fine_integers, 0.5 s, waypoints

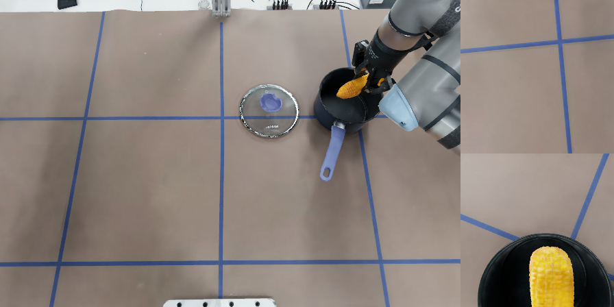R 616 -362 138, 0 0 -100, -94 -35 0, 34. L 452 844 209, 0 3 -100, -9 -100 -3, 88. Camera 205 -32 784, 34 0 -94, -1 -100 0
61571,-36171,13777,-25771,17915,5,3423,45154,84444,20939,-31047,1391,97,8756

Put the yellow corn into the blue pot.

61768,-35260,10683,-25766,17929,5,4,45155,84444,20940,-31047,1391,97,8760
